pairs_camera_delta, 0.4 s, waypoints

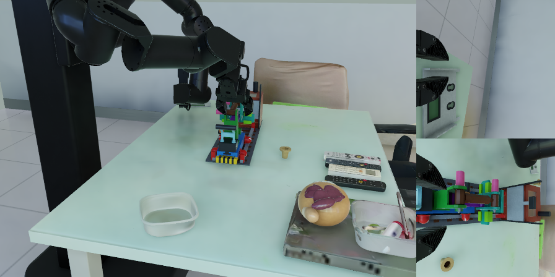R 87 -87 1226, 14 39 91, 98 9 -19, 57. L -112 -187 1856, -3 -3 100, 100 -1 3, 25. Camera 556, 0 -93 -37

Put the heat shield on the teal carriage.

R: position x=+0 y=+0 z=+0 rotation rx=+0.1 ry=+0.1 rz=+0.0 grip=+1 | L: position x=+0 y=+2 z=+39 rotation rx=-0.1 ry=+0.1 rz=+0.0 grip=-1
